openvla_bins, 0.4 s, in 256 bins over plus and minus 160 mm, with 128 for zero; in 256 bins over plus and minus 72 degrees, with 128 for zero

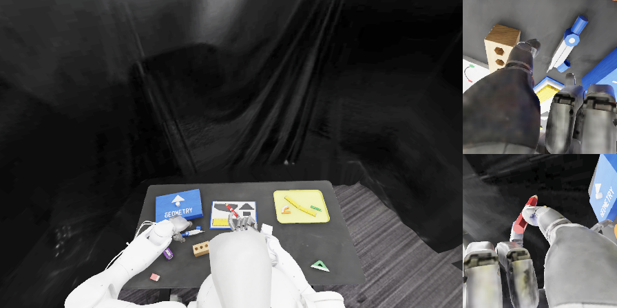R 13 270 1016, -37 -74 56, 49 36 79, 9, tips -40 -88 194, -40 -103 194, -22 -77 99, -3 -78 93, 16 -85 82. L -244 413 1169, -2 62 78, 24 -76 61, 55, tips -55 60 200, -55 126 199, -28 75 100, -8 77 94, 9 86 86. Camera 1231, -3 -66 -75

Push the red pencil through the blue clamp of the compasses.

128 128 128 128 128 128 0 128 128 128 128 128 128 128 128 128 128 128 128 128 128 128 168 117 168 124 112 101 153 128 128 128 128 128 128 128 128 128 128 128 128 128 128 128
